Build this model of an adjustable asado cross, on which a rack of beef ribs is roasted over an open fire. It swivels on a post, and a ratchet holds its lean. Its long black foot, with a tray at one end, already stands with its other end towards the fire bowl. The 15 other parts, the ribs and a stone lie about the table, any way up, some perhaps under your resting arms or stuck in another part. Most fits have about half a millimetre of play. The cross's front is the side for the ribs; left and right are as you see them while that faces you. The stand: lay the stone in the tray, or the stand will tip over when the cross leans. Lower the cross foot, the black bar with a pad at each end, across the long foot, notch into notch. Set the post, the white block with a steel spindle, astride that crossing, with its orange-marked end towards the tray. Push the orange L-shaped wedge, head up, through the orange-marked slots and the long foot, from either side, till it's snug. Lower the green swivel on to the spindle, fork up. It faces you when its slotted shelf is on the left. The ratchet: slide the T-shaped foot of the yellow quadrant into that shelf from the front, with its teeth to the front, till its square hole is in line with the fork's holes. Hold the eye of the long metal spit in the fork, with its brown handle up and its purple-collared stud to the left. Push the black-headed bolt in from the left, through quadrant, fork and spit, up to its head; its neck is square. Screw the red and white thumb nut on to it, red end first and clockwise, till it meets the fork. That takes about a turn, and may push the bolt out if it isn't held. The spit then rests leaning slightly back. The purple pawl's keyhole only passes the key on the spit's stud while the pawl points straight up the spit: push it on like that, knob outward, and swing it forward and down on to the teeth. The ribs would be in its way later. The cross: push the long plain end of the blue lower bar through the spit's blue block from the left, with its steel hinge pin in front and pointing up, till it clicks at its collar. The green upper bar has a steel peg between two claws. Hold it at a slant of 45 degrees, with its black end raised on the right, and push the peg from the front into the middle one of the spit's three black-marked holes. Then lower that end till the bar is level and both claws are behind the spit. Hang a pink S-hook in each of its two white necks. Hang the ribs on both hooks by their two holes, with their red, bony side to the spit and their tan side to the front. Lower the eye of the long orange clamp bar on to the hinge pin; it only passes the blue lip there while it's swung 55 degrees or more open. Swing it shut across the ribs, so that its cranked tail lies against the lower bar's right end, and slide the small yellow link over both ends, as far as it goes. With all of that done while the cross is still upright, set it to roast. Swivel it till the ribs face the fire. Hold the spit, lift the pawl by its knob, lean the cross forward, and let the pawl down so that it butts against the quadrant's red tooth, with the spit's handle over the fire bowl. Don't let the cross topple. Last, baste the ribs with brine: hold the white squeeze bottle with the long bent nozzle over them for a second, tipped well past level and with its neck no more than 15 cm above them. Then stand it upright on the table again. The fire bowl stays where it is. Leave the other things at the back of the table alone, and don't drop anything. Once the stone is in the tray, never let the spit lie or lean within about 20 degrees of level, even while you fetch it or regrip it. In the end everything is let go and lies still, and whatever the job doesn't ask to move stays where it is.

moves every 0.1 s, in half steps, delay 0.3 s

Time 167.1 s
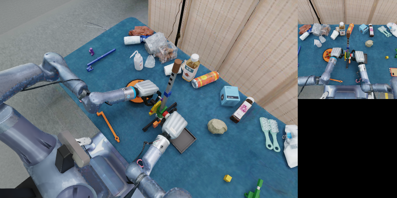C563 R521691324470566569570467563030e518631231 L506692341536586463576496564021e410627348

R501500501475500529490
R501500501475500529490
R500500500475500529490
R500500500475500529490
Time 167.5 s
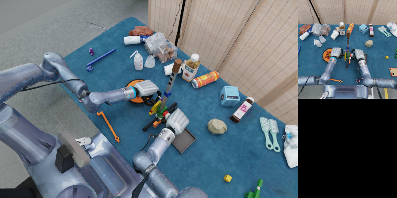C563 R521691324456570556574492567030e525618232 L506692341536586463576496564021e410627348

R500500500473500530490
R501500501473500530490
R500502500475500529490
R500502500475502529490
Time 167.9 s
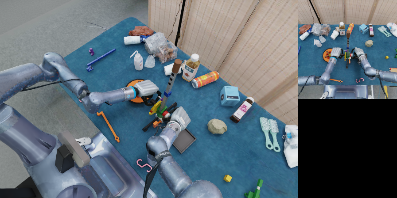C563 R521691324442569544572519566030e527603237 L506692341536586463576496564021e410627348

R496510490475502526490
R500502500485504519490
R507502501486506514490
R500502500487504516490
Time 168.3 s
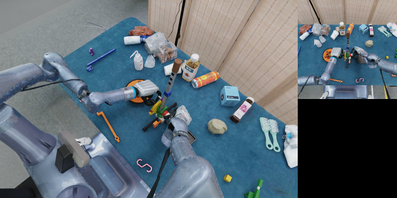C563 R521691325429563531566543562029e524589246 L506692341536586463576496564021e410627348

R499502499481508526490e521562481
R499504499475510531490
R499504499474510533490
R497504497485508521490
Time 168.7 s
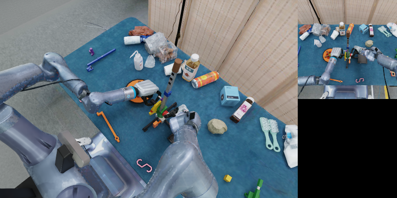C563 R521691325423560523560555558029e520588252 L506692341536586463576496565021e410627348

R497504497494506509490
hold
hold
hold
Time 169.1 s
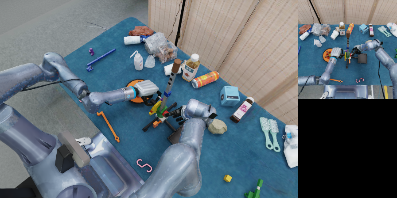C563 R521691325415549519552571548029e518600254 L506692341536586463576496564021e410627348

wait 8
R500502497499500499514
R500502497499500499513
R500502497500498500512
hold
hold
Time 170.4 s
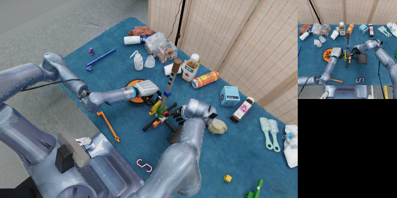C563 R521691325415549520552571547030e518600254 L506692341536586463576496564021e410627348

hold
R501496501501500499524
R501492501503500497524
R501492499514498486514
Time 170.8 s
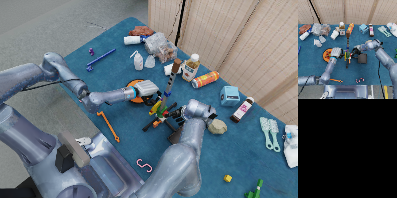C563 R521692324415549519552571547031e519600254 L506692341536586463576496564021e410627348

R503496497522500474505
R503498494526496467500
R516498496519494469500
R494494497517486477500
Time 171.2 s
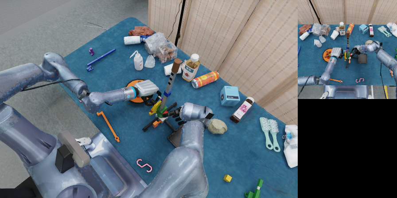C563 R521691325418552524557566550051e520595252 L506692341536586463576496564021e410627348

R486500489515486479500e539528446
R487496496517488480500e549548433
R501492501527496473500e551570422
R507490507531498466500
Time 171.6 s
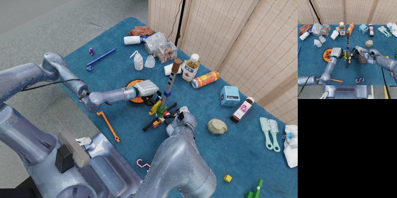C563 R522691324427561531566550557051e519585252 L506692341536586463576496564021e410627348

R500496503532498464500
R497498500529498467500
R496502496528498469500
R494502497528498471500
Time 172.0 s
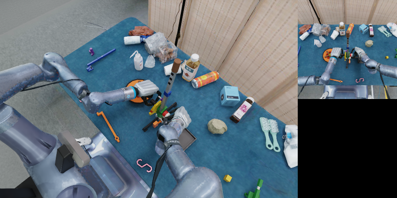C563 R521691324438567540571527564051e526597240 L506692341536586463576496564021e410627348

R493504496528500471500
R494504497527500470500
R493504499527500470500
R496504501520500480475
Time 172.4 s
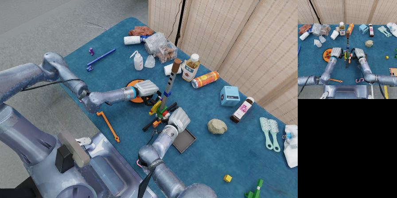C563 R521690324453570554574497568051e526614233 L506692341536586463576496564021e410627348

R496506504511498489475
R501502504506500494460
R499500501501500499472
R499500501500500500476
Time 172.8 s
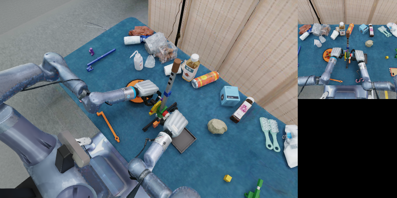C563 R521691324465568565571474565039e521626231 L506692341536586463576496564021e410627348

R499500501500500500476
R499500501500500500476
R499500501490500513490
R499500501479500524490
R500500500475498529490
R500500500475498529490
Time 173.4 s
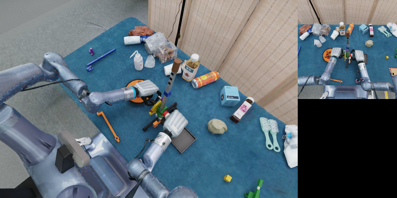C563 R521691324466568565571474565029e521626232 L506692341536586463576496564021e410627348

R499500501475500529490
R499500501475500529490
R500500500475500529490
R500500500473500530490
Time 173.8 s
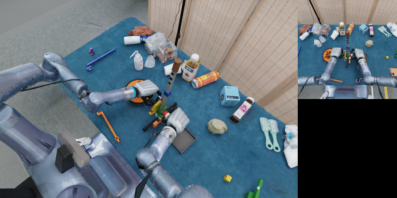C563 R521691325452570553574499568029e526614234 L506692341536586463576496564021e410627348

R500500500473500530490
R500500500475500529490
R500500500475502529490
R494510489475502526490
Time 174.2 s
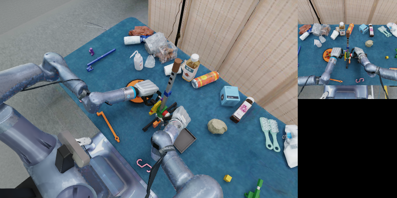C563 R521691325438568540571526566029e526599239 L506692341536586463576496564021e410627348

R500502500485504519490
R509502503486504514490
R499502501487504516490e514532489
R497502500481508526490e525568477
